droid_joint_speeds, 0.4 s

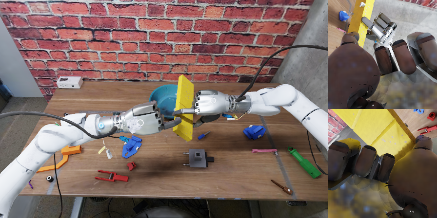R joints 12 -58 -71 -80 -69 58 -58, 510 -60 306, 10 68 -73, -9 -72 -69, 74, tips -29 -115 250, -29 -204 251, -3 -137 150, 18 -140 143, 34 -151 127. L joints 39 57 16 -124 81 -34 42, 455 -3 357, 63 -59 -50, -10 -70 70, 40, tips -47 142 238, -48 191 239, -19 146 142, 0 150 131, 19 159 122. Camera 41 8 890, 66 1 -75, 2 -100 0

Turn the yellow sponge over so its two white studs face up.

[0.00, 0.02, 0.00, 0.03, -0.02, 0.01, -0.04, 0.68, 0.000, 0.000, 0.000, 0.000, 0.000, 0.000, 0.000, 0.000, 0.000, 0.000, 0.000, 0.000, 0.000, 0.000, 0.000, 0.00, 0.00, 0.00, 0.00, 0.00, 0.00, 0.00, 0.58, 0.000, 0.000, 0.000, 0.000, 0.000, 0.000, 0.000, 0.000, 0.000, 0.000, 0.000, 0.000, 0.000, 0.000, 0.000]
